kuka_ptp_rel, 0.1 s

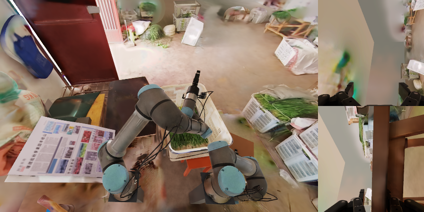R joints 0 41 51 -275 -26 -87, 374 -692 281, 90 -43 2, 2 -1 -100, 40. L joints 31 -45 93 -249 -52 284, 624 -194 1028, 90 -32 29, 27 -10 -96, 88. Camera -128 60 1582, 64 2 -77, 2 -100 -1

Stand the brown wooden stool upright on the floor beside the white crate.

R: PTP_REL {A1 -0.02, A2 -0.13, A3 0.15, A4 -0.12, A5 0.03, A6 -0.03}
R: GRIP(8.2)
